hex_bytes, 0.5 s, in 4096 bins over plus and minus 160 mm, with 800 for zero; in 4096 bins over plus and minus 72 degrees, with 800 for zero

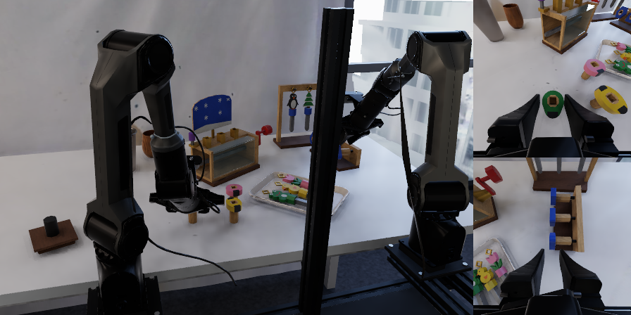R 326 419 1110, -27 85 45, 93 10 36, 26. L -106 479 828, 3 65 76, 100 1 -4, 45. Camera 528, 0 40 92, 100 0 0

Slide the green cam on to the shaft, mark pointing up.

800800800800800800BB484B7F07CC8027FA7FFFFF
